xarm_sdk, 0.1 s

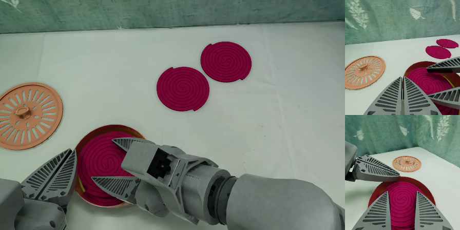R 385 182 59, 31 75 -59, 92 -38 1, 66. L 391 257 61, 81 -10 -58, -13 -99 -1, 3. Camera 272 59 538, 40 1 -92, 2 -100 -1
right.set_servo_cartesian([384.6, 181.6, 58.6, 178.9, -54.1, 68.6])
right.set_gripper_position(467)
left.set_servo_cartesian([390.7, 256.6, 60.5, -179.5, -54.7, -7.8])
left.set_gripper_position(19)

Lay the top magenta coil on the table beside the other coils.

right.set_servo_cartesian([380.4, 177.3, 57.6, 180.0, -54.0, 67.7])
right.set_gripper_position(624)
left.set_servo_cartesian([390.7, 256.5, 60.5, -179.6, -54.7, -7.7])
left.set_gripper_position(0)
